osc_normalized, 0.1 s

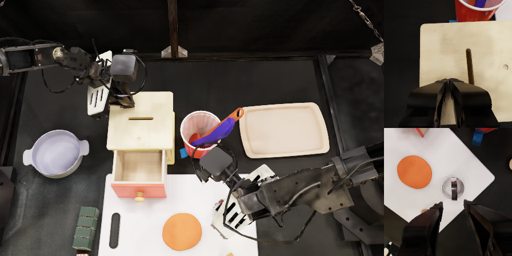R -35 -126 123, 18 19 -96, 72 -70 0, 32. L 211 94 121, -2 -58 -81, -100 5 0, 0. Camera -219 -29 866, 44 -2 -90, -2 -100 2

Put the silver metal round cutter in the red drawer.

[-0.001, -0.002, -0.002, 0.000, 0.000, 0.000, -0.09, 0.000, 0.000, 0.000, 0.000, 0.000, 0.000, 1.00]
